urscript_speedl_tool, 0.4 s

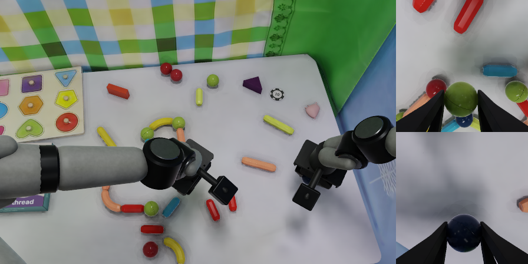R 260 777 286, -1 100 1, -85 -2 52, 34. L -22 744 268, 0 100 3, -59 3 -81, 34. Camera 830, 0 89 46, 100 0 0

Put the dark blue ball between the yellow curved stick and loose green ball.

speedl(in_tool([0.014, 0.013, -0.047, 0.01, 0.00, 0.00]), a=5) # right
rq_move(176) # right
speedl(in_tool([0.072, 0.061, 0.059, -0.08, 0.06, 0.01]), a=5) # left
rq_move(176) # left
